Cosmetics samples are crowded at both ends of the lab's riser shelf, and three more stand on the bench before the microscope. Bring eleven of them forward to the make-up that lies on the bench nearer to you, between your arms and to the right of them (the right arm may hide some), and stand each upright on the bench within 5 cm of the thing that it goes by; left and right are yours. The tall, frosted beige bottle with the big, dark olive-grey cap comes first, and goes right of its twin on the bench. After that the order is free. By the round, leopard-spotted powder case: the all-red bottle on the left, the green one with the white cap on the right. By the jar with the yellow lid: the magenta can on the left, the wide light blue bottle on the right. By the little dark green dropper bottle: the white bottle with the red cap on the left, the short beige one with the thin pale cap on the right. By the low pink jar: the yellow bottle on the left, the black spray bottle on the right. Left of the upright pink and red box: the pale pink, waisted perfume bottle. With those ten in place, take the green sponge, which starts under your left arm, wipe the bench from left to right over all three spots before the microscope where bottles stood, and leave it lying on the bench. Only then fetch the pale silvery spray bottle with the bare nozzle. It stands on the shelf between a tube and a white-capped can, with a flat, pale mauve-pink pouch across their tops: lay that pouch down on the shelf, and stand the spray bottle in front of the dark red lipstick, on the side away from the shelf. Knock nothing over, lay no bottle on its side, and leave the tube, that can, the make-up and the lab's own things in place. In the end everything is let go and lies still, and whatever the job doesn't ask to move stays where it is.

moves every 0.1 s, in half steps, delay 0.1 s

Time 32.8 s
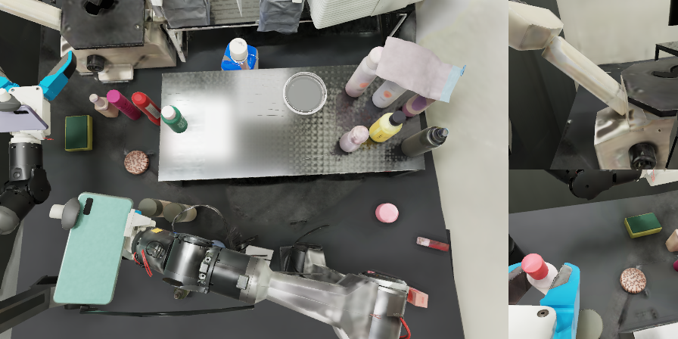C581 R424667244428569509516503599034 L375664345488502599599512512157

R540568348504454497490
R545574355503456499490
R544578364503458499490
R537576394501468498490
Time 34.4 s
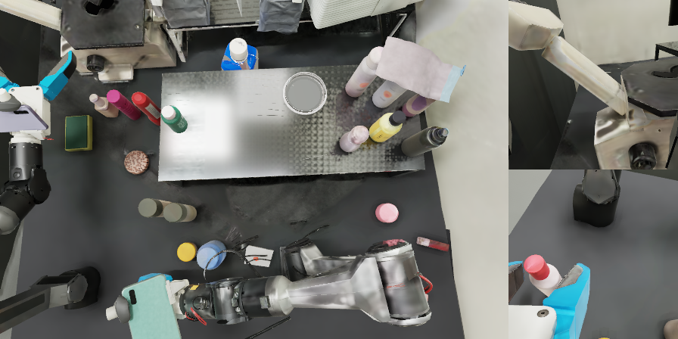C581 R437693204431570481474500596065 L375664345488502599599512512157

R503516504501502494500
R503514502
R503512502
R504508500
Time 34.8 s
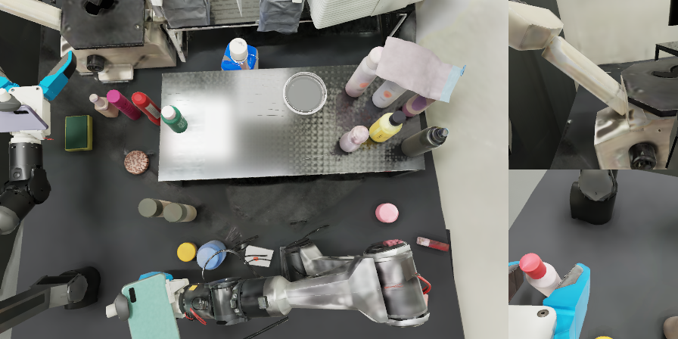C581 R436694205432571482475500597065 L375664345488502599599512512157

R504506500
R503504499
hold
hold
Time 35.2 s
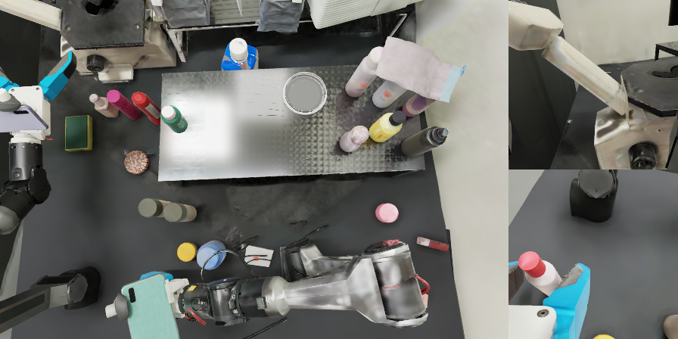C581 R437695205433572482475500597065 L375664345488502599599512512157

hold
hold
R521486507
R542472512498500499500
R570452530497506498500
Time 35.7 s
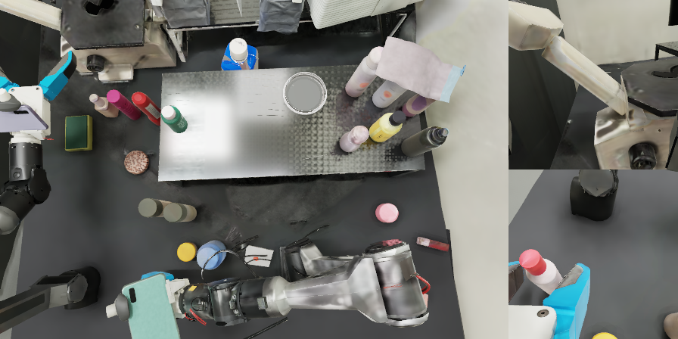C581 R438694205433572482475500597065 L375664345488502599599512512157

R588440543497510498500
R602436576496526500500
R608436602495538502500
R608442625495554504500
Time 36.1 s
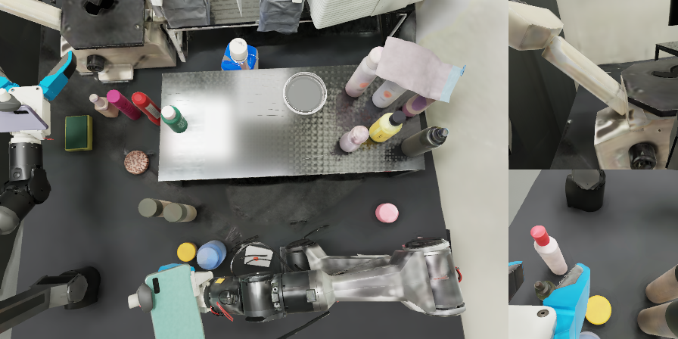C581 R452685213432572487482502598065 L375664345488502599599512512157

R607446636502562505500
R606452631502570508500
R605456635504576509500
R606460629508580509508
